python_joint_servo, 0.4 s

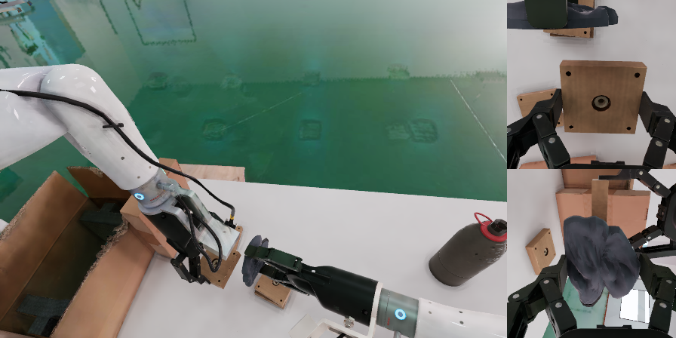R joints 62 -65 -65 49 -29 -52 -121, 411 142 176, 22 95 -22, 4 22 98, 73. L joints -118 51 101 -65 71 79 -9, 392 225 158, -5 -21 -98, -98 22 0, 79. Camera 215 31 712, 61 24 -75, 24 -96 -12
right.servo_j([1.083, -1.138, -1.131, 0.852, -0.513, -0.909, -2.118])
right.gripper.move(0.073)
left.servo_j([-2.054, 0.890, 1.770, -1.126, 1.245, 1.373, -0.153])
left.gripper.move(0.079)

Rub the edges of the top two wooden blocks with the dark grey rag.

right.servo_j([1.098, -1.231, -1.136, 0.780, -0.524, -0.883, -2.129])
right.gripper.move(0.033)
left.servo_j([-2.052, 0.889, 1.769, -1.126, 1.246, 1.375, -0.153])
left.gripper.move(0.038)
